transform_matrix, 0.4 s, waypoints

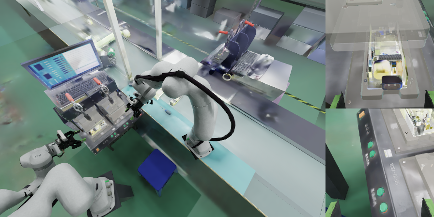R 397 29 81, -17 84 -51, 98 18 -3, 87. L 406 398 60, 32 -85 -42, -94 -35 0, 88. Camera -204 11 1035, 47 -24 -85, -45 -89 0
right matrix: -0.062 0.984 -0.168 0.397 0.510 0.176 0.842 0.029 0.858 -0.034 -0.512 0.081; gripper: 0.087
left matrix: 0.140 -0.938 0.318 0.406 -0.391 -0.348 -0.852 0.398 0.910 -0.005 -0.416 0.060; gripper: 0.088

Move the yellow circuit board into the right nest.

right matrix: -0.126 0.953 -0.275 0.398 0.428 0.303 0.852 0.042 0.895 -0.010 -0.446 0.074
left matrix: 0.143 -0.940 0.310 0.401 -0.398 -0.342 -0.852 0.398 0.906 -0.001 -0.423 0.059; gripper: 0.087
